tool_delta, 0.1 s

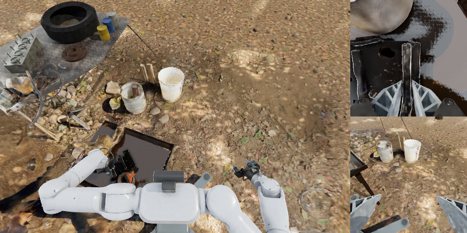R 385 1090 332, -27 60 75, 94 -1 35, 82. L -446 1283 353, 7 100 5, -84 9 -53, 14. Camera 1336, 0 86 52, 100 0 0

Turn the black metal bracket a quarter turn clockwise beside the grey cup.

L502501509500501500486
